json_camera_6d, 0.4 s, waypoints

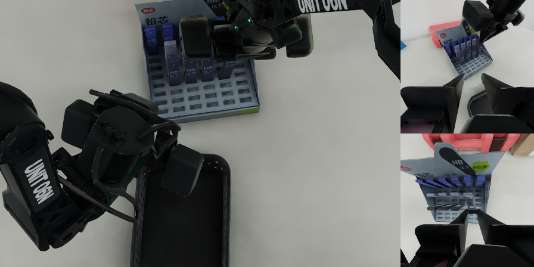R 53 -127 843, -16 10 98, 98 -8 17, 17. L -64 -15 771, 35 -45 82, 90 40 -16, 32. Camera 838, 1 -40 -92
{"right": {"position": [0.053, -0.127, 0.843], "rotation": [-0.096, -0.992, 0.084, 0.982, -0.080, 0.170], "gripper": 0.017}, "left": {"position": [-0.064, -0.015, 0.771], "rotation": [0.252, -0.798, -0.547, 0.904, 0.396, -0.161], "gripper": 0.032}}

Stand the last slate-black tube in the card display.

{"right": {"position": [0.040, -0.126, 0.848], "rotation": [-0.119, -0.988, 0.103, 0.991, -0.111, 0.075], "gripper": 0.000}, "left": {"position": [-0.064, -0.015, 0.771], "rotation": [0.251, -0.798, -0.548, 0.904, 0.396, -0.162], "gripper": 0.033}}
